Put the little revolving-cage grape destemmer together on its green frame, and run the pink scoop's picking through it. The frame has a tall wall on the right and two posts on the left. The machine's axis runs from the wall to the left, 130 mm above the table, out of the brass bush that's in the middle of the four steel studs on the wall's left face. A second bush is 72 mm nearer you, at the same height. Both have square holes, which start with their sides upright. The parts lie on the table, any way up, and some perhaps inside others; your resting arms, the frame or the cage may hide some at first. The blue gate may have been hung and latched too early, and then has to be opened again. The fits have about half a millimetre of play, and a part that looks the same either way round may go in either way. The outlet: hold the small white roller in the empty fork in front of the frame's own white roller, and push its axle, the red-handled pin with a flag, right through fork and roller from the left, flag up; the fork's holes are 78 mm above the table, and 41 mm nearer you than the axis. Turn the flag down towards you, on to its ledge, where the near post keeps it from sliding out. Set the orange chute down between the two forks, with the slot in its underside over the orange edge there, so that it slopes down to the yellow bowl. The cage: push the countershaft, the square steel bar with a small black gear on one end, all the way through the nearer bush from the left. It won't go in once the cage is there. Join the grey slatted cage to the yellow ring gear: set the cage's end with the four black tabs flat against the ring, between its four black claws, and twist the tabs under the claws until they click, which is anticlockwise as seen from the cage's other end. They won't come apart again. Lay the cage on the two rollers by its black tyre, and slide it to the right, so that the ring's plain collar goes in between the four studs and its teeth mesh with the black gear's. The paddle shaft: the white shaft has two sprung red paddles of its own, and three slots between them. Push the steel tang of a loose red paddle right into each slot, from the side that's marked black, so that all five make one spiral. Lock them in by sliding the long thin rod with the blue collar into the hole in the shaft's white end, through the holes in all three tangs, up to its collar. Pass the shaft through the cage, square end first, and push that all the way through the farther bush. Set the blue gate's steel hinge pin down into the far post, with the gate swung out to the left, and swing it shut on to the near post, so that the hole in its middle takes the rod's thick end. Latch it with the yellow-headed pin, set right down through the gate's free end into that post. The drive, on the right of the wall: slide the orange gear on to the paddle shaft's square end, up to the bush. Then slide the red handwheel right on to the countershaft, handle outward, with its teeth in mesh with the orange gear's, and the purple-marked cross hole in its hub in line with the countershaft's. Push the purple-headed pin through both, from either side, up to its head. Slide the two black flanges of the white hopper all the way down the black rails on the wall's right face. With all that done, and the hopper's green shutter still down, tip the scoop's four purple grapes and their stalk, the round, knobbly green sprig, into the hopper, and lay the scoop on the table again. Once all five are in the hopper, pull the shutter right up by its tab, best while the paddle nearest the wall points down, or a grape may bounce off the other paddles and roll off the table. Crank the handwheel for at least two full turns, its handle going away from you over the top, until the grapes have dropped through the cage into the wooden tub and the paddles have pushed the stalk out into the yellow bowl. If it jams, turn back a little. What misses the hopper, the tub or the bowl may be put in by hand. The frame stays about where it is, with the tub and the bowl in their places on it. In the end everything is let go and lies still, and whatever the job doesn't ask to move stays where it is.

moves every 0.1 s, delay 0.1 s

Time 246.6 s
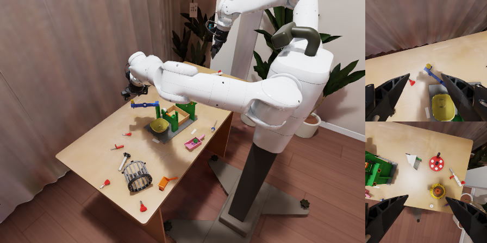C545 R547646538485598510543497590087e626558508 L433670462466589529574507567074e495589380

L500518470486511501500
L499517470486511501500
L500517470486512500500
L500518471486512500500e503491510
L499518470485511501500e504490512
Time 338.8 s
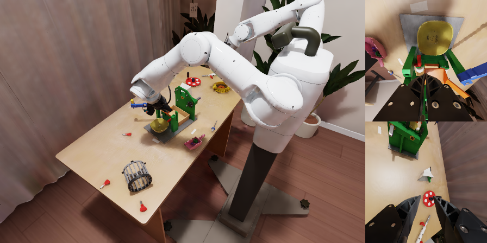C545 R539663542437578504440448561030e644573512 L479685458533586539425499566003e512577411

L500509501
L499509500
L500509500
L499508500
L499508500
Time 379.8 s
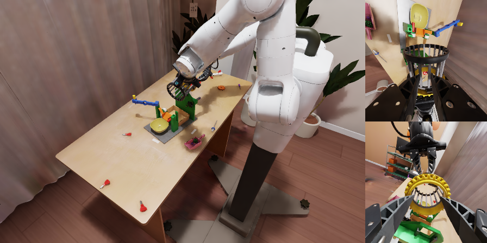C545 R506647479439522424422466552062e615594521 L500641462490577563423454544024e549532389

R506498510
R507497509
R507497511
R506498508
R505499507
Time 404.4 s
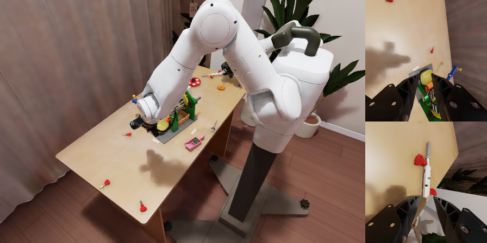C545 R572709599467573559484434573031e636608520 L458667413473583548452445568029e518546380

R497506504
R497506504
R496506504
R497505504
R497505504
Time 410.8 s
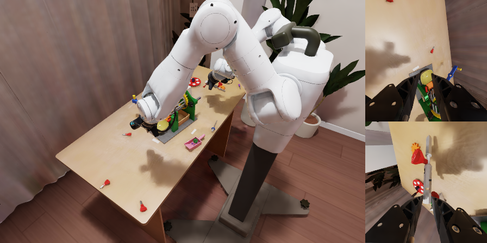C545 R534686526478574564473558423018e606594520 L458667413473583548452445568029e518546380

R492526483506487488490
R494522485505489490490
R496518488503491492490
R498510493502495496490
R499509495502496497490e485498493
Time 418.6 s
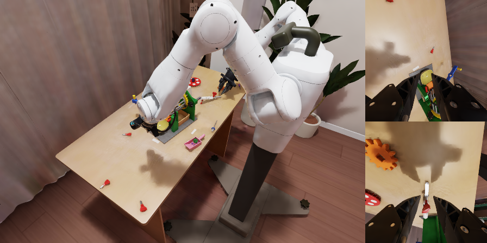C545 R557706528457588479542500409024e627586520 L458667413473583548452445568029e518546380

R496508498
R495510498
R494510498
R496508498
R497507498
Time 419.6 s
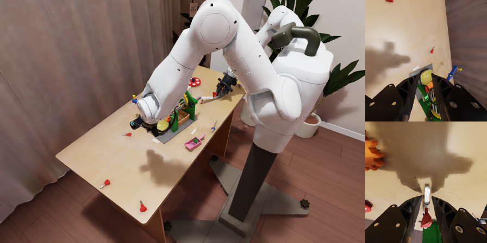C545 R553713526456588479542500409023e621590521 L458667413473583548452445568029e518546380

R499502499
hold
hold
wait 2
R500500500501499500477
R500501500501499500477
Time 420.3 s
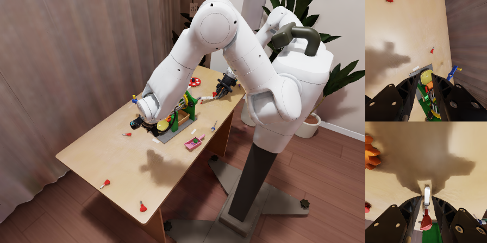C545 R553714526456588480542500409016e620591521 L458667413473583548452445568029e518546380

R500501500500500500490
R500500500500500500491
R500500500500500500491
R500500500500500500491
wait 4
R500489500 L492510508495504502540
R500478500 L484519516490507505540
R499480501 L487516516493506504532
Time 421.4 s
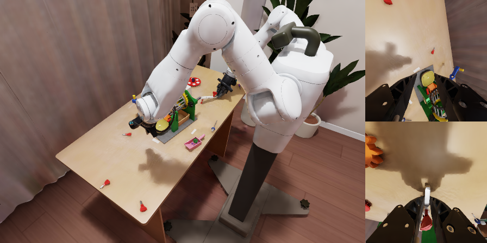C545 R553711525457588480543500410010e620590521 L455669414472585545455447572052e517548383

R499491501 L488517516492506503513
L483521517489508505500
L487516517493507504500
L488518515492506504500
L483521517489507506500
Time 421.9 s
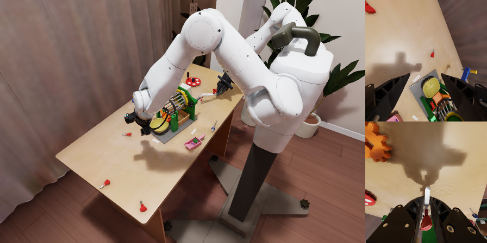C545 R552708526456588480543500410010e623587521 L447679422470589533468458585074e513558395

L488516517493506504500
L487517515492506504500
L482521517489508505500
L488517517492507504500
L488517516492506504500
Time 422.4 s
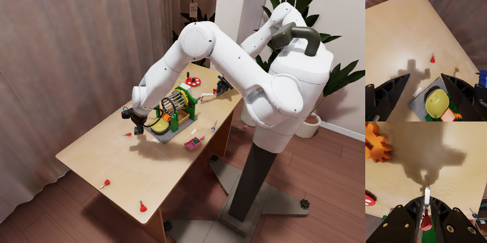C545 R552708526456588480543500410010e623587521 L439688430466591523482470594074e512569405

L483521518490508505500
L487517516493507504500
L488517514493506504500
L485517513491506505500
L487517516492506505500
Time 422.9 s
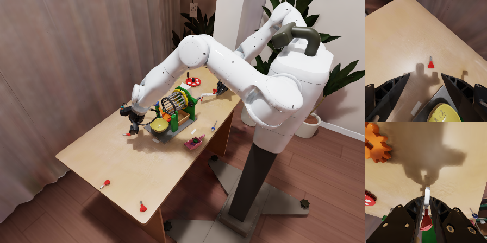C545 R552708526456588480543500410010e623587521 L432695436461591513493483598074e511579411

L493510509496503503500
L495508507496503502500
L493508507495503502500
L494508509496504502500
L494507506497503502500
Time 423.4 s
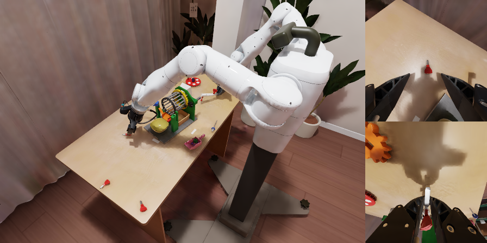C545 R553708526456588480543500410010e623587521 L428700441457590507500492600074e511589414

L495506505497502501500
L497506505497502501500
L496505505498502502500
L496505505498502501500
L497504504498502501500
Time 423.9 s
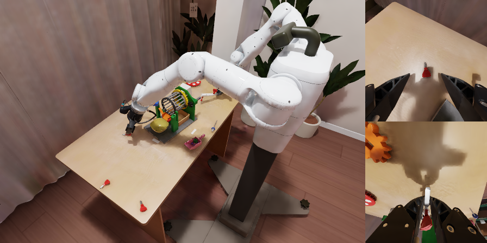C545 R553708526456588480543500410010e623587521 L426703443456589505504497600074e510595414

L498502502
hold
hold
hold
L498503501500500500460
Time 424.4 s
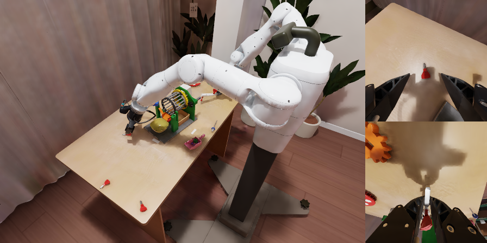C545 R553708526456588480543500410010e623587521 L425704443455589504505498600074e510597414

L497507501500500500460
L497509500500500500463
L497509499500500500482
L496509500500500500493
L495509499
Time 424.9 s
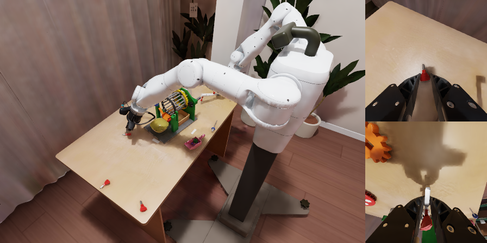C545 R553708526456588480543500410010e623587521 L424707444455589504505498600024e509601413

L495511499
L494511499
L496509500
L497507500
L497507500
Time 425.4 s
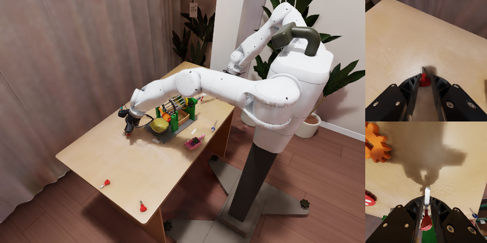C545 R553708526456588480543500410010e623587521 L421711444455589504505498600024e508609411

L497508499
L497508500
L497508500
L498505500
L500503500
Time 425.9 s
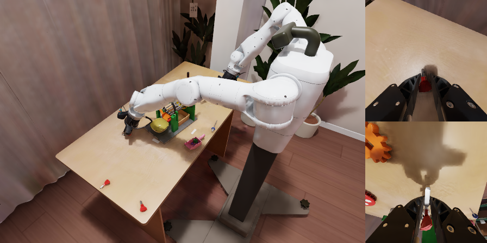C545 R553708526456588480543500410010e623587521 L419715444454589504505498600024e508616408

hold
hold
hold
hold
L500500499500499500476
L500500499500499500476
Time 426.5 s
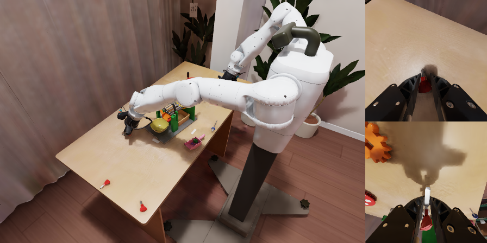C545 R553708526456588480543500410010e623587521 L420715444455589504505498600012e508615408

L500500500500500500489
L500500500500500500489
L500500500500500500489
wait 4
L502485501501499499490
L503471503501498499490
L506462510504495499490
L511464514507492498490
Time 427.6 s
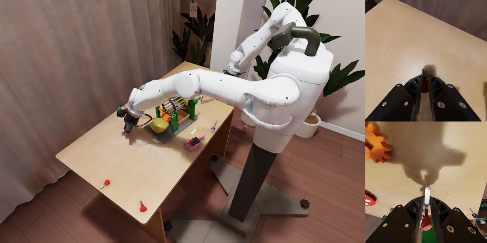C545 R553708526456588480543500410010e623587521 L421708444456590504502496600011e508607410

L512468512507491498490
L512468513507491498490
L513468513507491498490
L513468514507491498490
L513468514507491497490
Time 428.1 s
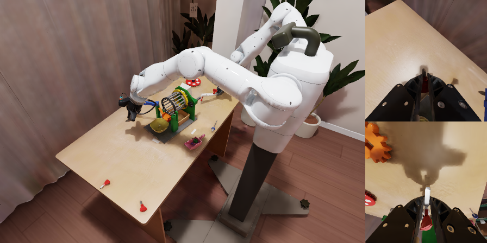C545 R553708526456588480543500410010e623587521 L427693451458590509485484597011e510589413

L514467514507491497490
L513467513507491498490
R486484492504503506491 L516462516509489498490
R472468485509506511491 L518456518510487497490
R466460478510507514491 L520452520511487496490
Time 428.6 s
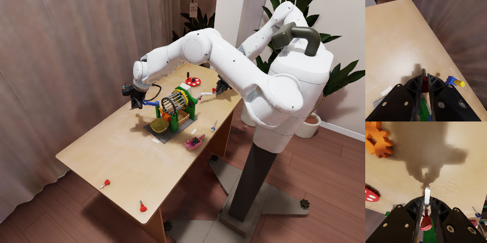C545 R549704524451586486539507408010e626586520 L434676458461591514465471589011e515573412

R466459479510507514491 L520452520511486496490
R467460478509507513491 L520453519511486496490
R466460478509507514491 L519452520511487497490e511471485
R466460478510507514491 L519453519511486497490e511473485
R467461478510507513491 L522454521511486496490
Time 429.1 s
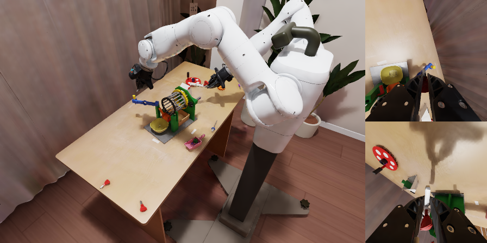C545 R530682515430570513518535408010e630582519 L445650469463590523439457567011e522557407

R466463477510506513491 L524459521511487496490
R466465477510506513491e471505504 L525463523511487497490
R468472479508504512491e467507503 L526472522510489497490
R471479481507503510491 L525479522509491497490
R475483486506503509491 L522485518507492498490
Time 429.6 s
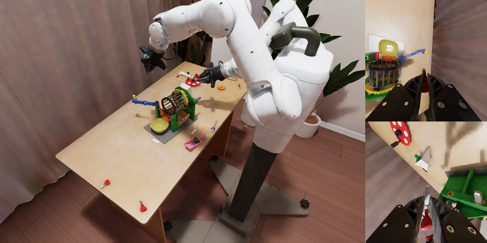C545 R515666507419550531499552415010e620583520 L456635479462587531424452544011e528548403

R472485486506502509491 L524488519507491498490
R470485488507503510491 L527489521507491497490
R472487488506502509491 L526490520506492498490
R472488488506502509491 L525490520507492498490
R469486490507503510491 L527491521508491498490e504496498
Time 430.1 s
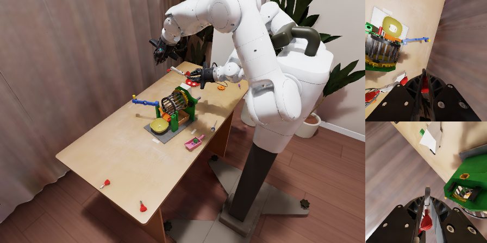C545 R501657502414531541485561422010e601587518 L468628489460585536416451523011e533545403

R470489488507502509491 L525491519507492498490e502497498
R470488489507503509491 L518497511505496498490
R469487489507503510491e470522487 L508501504503497499490
R471488489506502510491e476523489 L504504500502497499490
R475490492506503509491 L502502500
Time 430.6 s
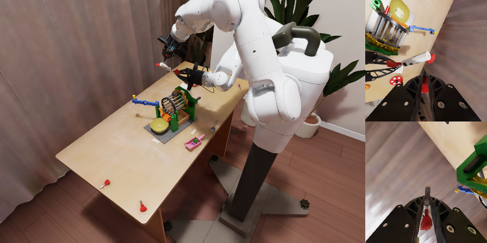C545 R486650497413510549469567432010e584594512 L476626495458582540413452508011e535544403

R477490493506503508491
R480491493505502506491
R485493494504501505491e491515493
R491495496502500504491e498515498
R500500503
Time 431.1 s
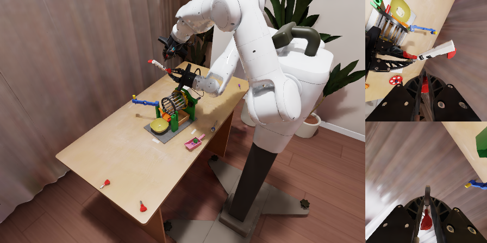C545 R476645494415494552459568439010e577601507 L476627495458582540413452508011e535544403

R504500507
R505499507
R505499506e511508507
R505499506500501501491e512511508 Le495501497
R506501507 Le495501497
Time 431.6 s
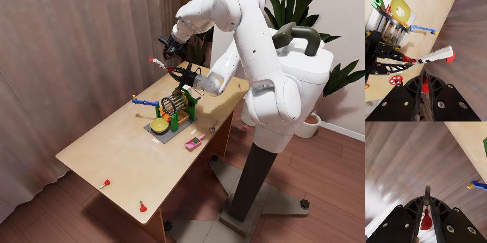C545 R479645497415494552458568440010e580604509 L476626495458582540413451507011e535544402

R504500505
R502499503
Re504505502
Re504505502
hold
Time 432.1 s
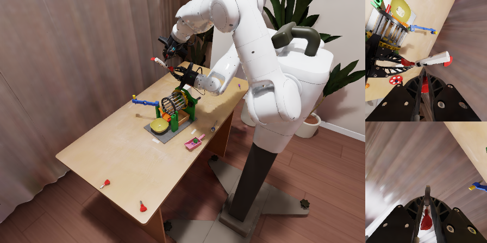C545 R480645498415493553457568440010e582606510 L476627495458582540413452507011e534544402

hold
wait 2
L498501500499501499490
L497502500
L496501499
L497501498
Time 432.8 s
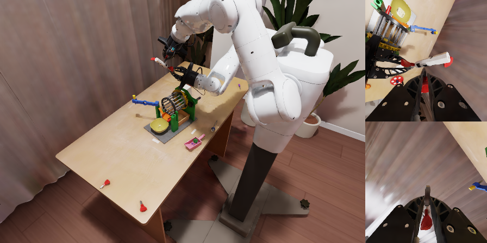C545 R480645498415494553457567440010e582606511 L476627495460583539412453509011e533545402

L497502497
L497504496
L496505495
L496505495
L495505494
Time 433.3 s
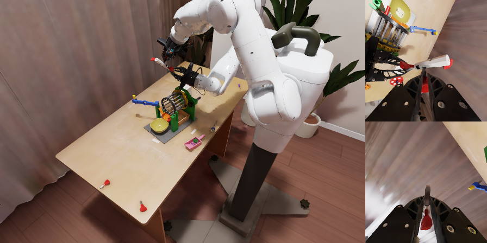C545 R480645498415494553458568440010e582606511 L475628494460582540412453509011e532545401

L495507493
L500500500500500500490
L500500500
hold
hold
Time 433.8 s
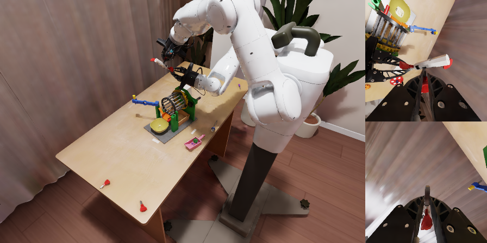C545 R480645498415494553458568440010e583606511 L475629494460582541412453509011e532545401

hold
L498503497
L497505496
L496506494
L495508492
L495509491
L495509491
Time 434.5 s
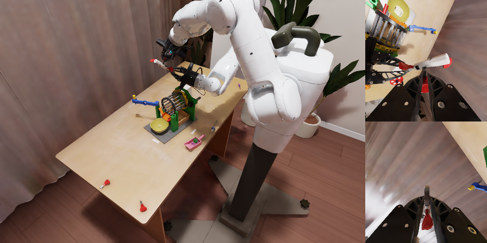C545 R480645498415494553458568440010e582606511 L474629494460581542413452509011e531545401

L500500500500500500490
L500500500
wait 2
L499503498
L498504496
L497505495
L496506494
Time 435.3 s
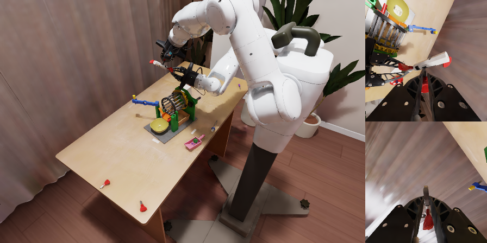C545 R480645498415494553458568440010e582606511 L474630494460581543413452509011e531545400

L497506494
L500500500500500500490
hold
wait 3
L501499501
L502497502
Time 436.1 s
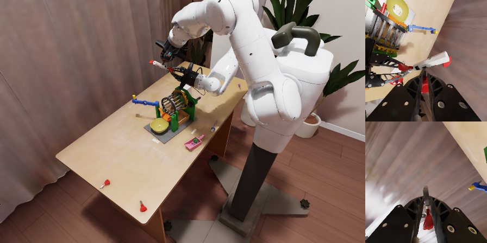C545 R480645498415494553457568440010e582606511 L474630494460581543413452509011e530545400

L502498502
L501499502
L501499501
L501499501
L501499501
L501499501
L501499501
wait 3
L500498500501500498490
L500498499502500496490
L498497499503499496490
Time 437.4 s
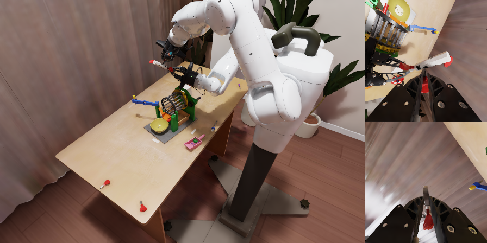C545 R480645498415493553457567440010e583606511 L474629494462582543412454509011e530545400

L498498498503499495490
L498499498502499495490
L498498498502499495490
L498500498501499497490
L497501499
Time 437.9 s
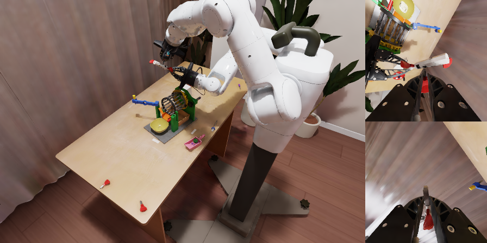C545 R480645498415493553457567440010e583606511 L474628493467582546408460506011e528545397

L497504498
L497505497
L497506495
L497507494
L496508494
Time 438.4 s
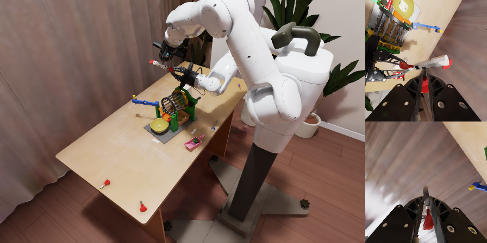C545 R480645498415494553458567440010e583606511 L473629493468582547408461506011e527545397

L500500500500500500490
L500500500
R500498500
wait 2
L500499500
L501497502
L501498502
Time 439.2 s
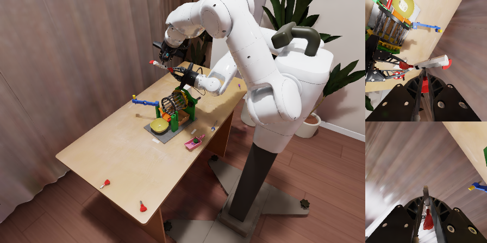C545 R480645498415494553457567440010e583606511 L473629493468582547408460506011e527545397

hold
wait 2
L501499500499500500490
L501498499497499500490
L500498499
L499499500
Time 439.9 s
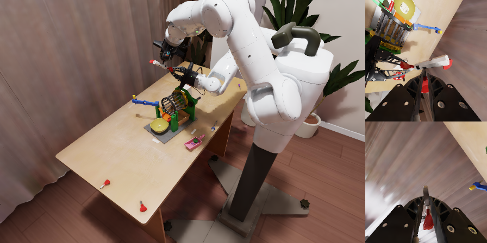C545 R480645498415493553457567440010e583606511 L474629493467583545408461506011e528545397

L498502498
L497504497
L496506495
L496507494
L496508493
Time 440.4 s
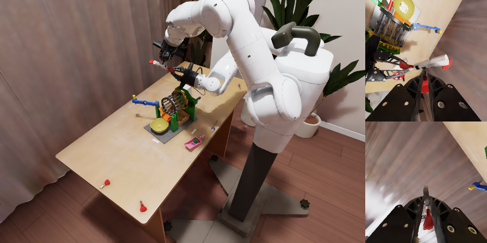C545 R480645498415494553458567440010e583606511 L473629493467583546408461506011e527545397

L500500500500500500490
L500500500
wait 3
L501499500
L502497502
L501498501
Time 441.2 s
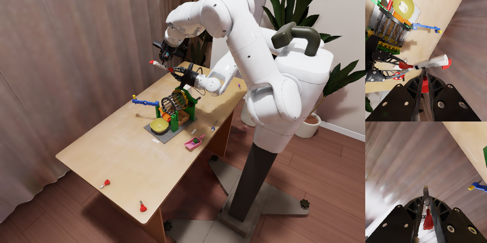C545 R480645498415494553458568440010e582606511 L473629493467583546408460506011e527545397

L501498501
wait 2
L500499501501498504490
L500498501502496507490
L504500500501496508490
L503500500501495508490
